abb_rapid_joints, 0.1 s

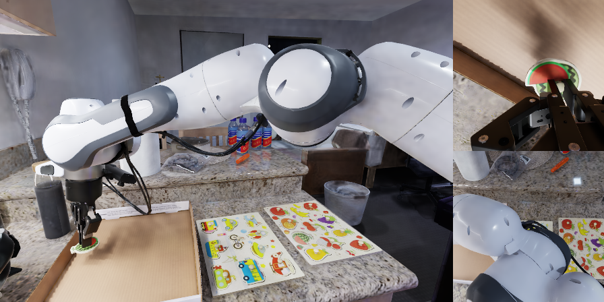R joints 26 58 25 -58 -16 117 -67, 598 526 63, -3 12 -99, -91 -41 -2, 12. Camera 10 421 413, 87 -43 -25, -44 -90 0
MoveAbsJ [25.9,57.6,24.5,-57.8,-16.2,116.6,-67.1], vmax, fine, tool0;
g_MoveTo 11.7;

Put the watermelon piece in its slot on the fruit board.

MoveAbsJ [25.7,55.3,24.6,-58.4,-15.9,113.7,-67.1], vmax, fine, tool0;
g_MoveTo 0.0;
